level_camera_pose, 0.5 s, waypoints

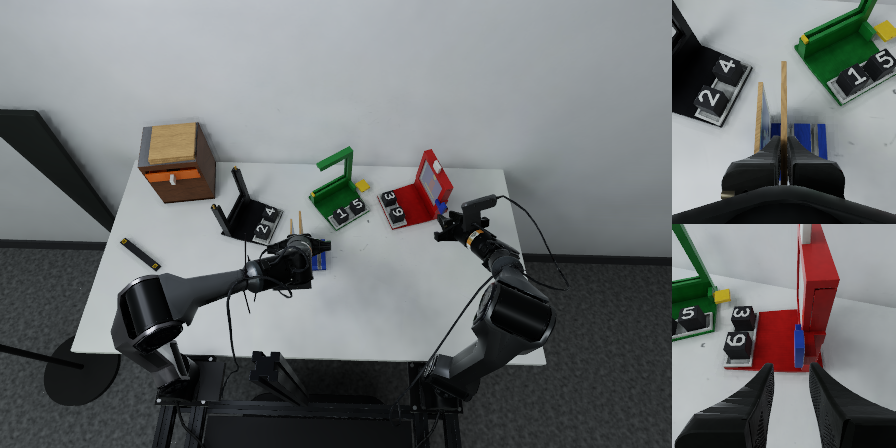R 304 877 489, -28 57 78, 95 2 32, 28. L -78 846 402, -4 79 61, 100 0 7, 5. Camera 1001, 1 88 47, 100 -1 0
R576719372472557578595502532028 L481711350496579561600500507005

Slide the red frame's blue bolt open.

R577715375473553581595499532028 L483712351496578562600500506000
